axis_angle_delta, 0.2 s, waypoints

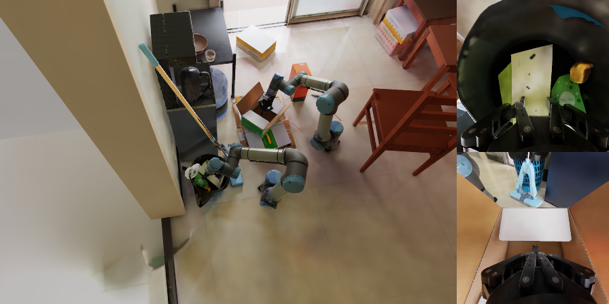R 458 -14 160, -15 59 -79, 98 20 -4, 0. L 311 627 234, 31 2 -95, -25 97 -6, 50. Camera -453 1099 2271, 35 -30 -89, -64 -76 0

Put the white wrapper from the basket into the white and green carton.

right position: -0.5 1.8 -1.5; rotation: 0.55 0.83 -0.08 0.2
left position: -0.5 0.0 3.4; rotation: 0.36 -0.93 0.05 0.2; gripper: 1.0
